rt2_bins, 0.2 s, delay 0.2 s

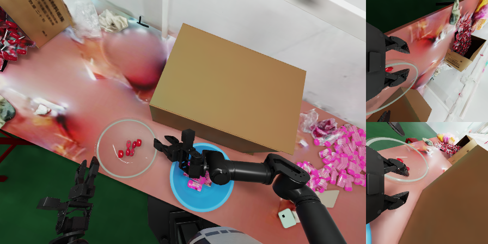R 433 182 115, 52 51 -69, 24 -86 -45, 55. L 349 501 121, 91 1 -41, 24 -83 50, 54. Camera 350 185 910, 20 -15 -97, -6 -99 14

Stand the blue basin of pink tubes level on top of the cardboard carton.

0 128 128 129 128 128 128 104 128 128 128 128 128 128 102
